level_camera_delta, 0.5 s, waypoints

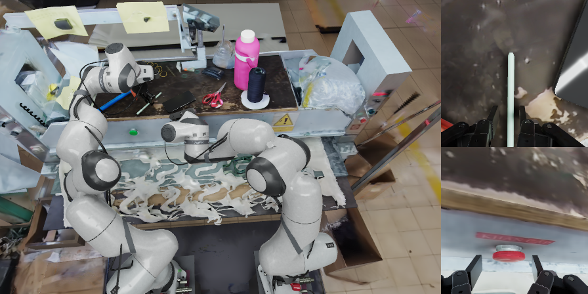R -126 1042 765, 23 76 61, 94 -34 6, 66. L -359 927 855, 11 98 15, 81 0 -58, 30. Camera 1296, -1 84 54, 100 1 0

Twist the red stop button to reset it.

R500500500500500500496 L495435457499500500543
